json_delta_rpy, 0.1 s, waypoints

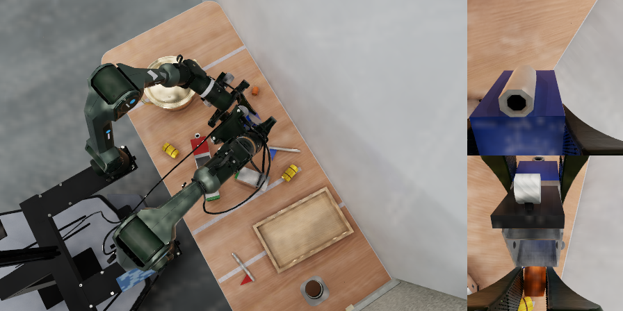R 390 -20 155, 44 21 -88, 85 21 48, 18. L 405 63 87, 46 -73 -50, 85 22 47, 48. Camera 213 -201 1102, 10 18 -98, 87 -49 0

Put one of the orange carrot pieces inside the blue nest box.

{"right": {"position": {"x": 3.4, "y": 14.2, "z": -14.0}, "rotation": {"roll": 0.0, "pitch": 0.2, "yaw": 0.8}, "grip": 0.00}, "left": {"position": {"x": -0.1, "y": 0.1, "z": 0.2}, "rotation": {"roll": 0.5, "pitch": -0.3, "yaw": 0.3}, "grip": 0.03}}
